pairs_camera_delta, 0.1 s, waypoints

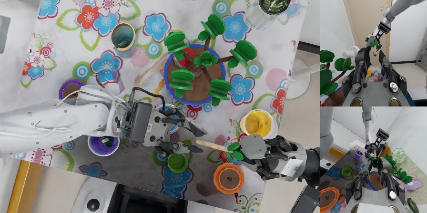R 154 88 582, -98 -17 -8, 19 -84 -51, 17. L 77 68 589, 91 23 -33, -24 97 1, 20. Camera 849, 2 -6 -100

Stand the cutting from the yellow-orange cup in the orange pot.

R: position x=-1 y=+1 z=+0 grip=-5 | L: position x=-35 y=+0 z=+14 rotation rx=+0.4 ry=-0.1 rz=+0.1 grip=+1
